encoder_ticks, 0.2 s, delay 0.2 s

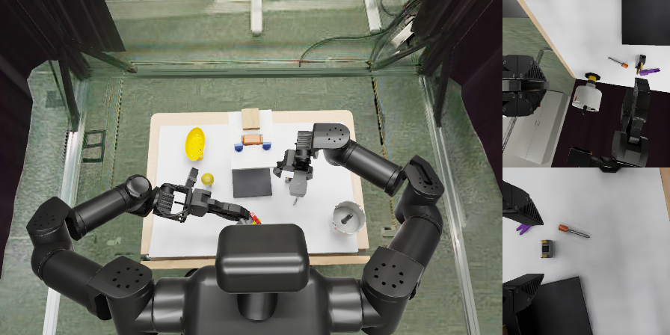R joints -60 -42 81 -87 30 -30 77, 413 -142 83, 0 0 -100, 18 98 0, 75. L joints -52 61 -88 -100 136 48 -11, 258 24 175, -22 -92 -33, 15 -37 92, 12. Camera 3 16 1334, 34 -1 -94, -2 -100 1
1369,1574,2967,1055,2395,1707,2925,75,1452,2742,1042,906,3591,2592,1928,12

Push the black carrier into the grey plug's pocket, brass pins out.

1379,1594,2979,1095,2412,1696,2900,50,1452,2742,1042,906,3591,2592,1928,0
